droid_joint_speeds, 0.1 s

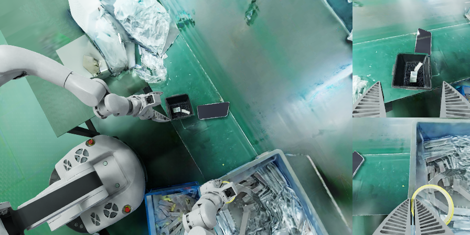R joints 48 -53 -100 -76 135 -55 -44, 674 -310 180, 40 -1 -91, -3 -100 0, 5. L joints -43 49 105 -105 -127 29 47, 641 103 135, 54 -14 -83, -26 -97 -1, 119. Camera 570 -110 1247, 8 13 -99, 86 -51 1

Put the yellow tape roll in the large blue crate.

[-0.01, -0.06, 0.00, 0.01, -0.03, 0.01, 0.01, 1.00, 0.00, 0.00, 0.00, 0.00, 0.00, 0.00, 0.00, 0.00]
